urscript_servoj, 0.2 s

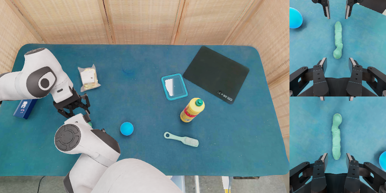R joints 42 21 12 -127 -13 153 -16, 338 213 77, 9 6 -99, 58 -82 0, 38. L joints 64 38 -55 -120 18 113 96, 446 290 72, -43 -30 -85, -58 82 0, 46. Camera 263 0 860, 35 1 -94, 8 -100 2
servoj([0.7328, 0.3656, 0.2014, -2.2250, -0.2302, 2.6787, -0.2828]) # right
rq_move(140) # right
servoj([1.1164, 0.6694, -0.9568, -2.1026, 0.3100, 1.9661, 1.6704]) # left
rq_move(117) # left

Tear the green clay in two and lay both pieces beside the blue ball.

servoj([0.7588, 0.4317, 0.1773, -2.2114, -0.2610, 2.7161, -0.2247]) # right
servoj([1.0850, 0.6991, -0.9223, -2.1398, 0.3379, 2.0194, 1.6710]) # left
